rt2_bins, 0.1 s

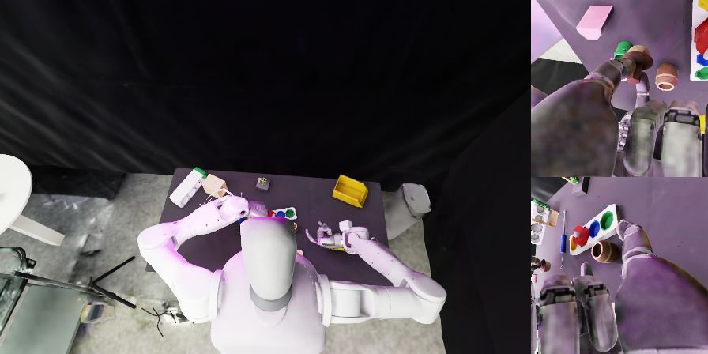R 352 -201 125, 81 52 -26, 54 -84 -2, 61, tips -52 -61 200, -50 -135 201, -25 -78 97, -4 -80 91, 14 -84 82. L 336 39 125, -22 -14 -97, 53 -85 0, 9, tips -38 93 188, -39 112 191, -22 83 95, -3 85 90, 15 90 78. Camera -93 -1 1357, 50 3 -87, 4 -100 -1

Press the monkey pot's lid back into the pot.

0 128 128 128 128 128 128 86 128 128 128 128 128 128 128 128 128 128 128 128 128 128 128 134 113 123 128 127 134 255 128 128 128 128 128 128 128 128 128 128 128 128 128 128 128
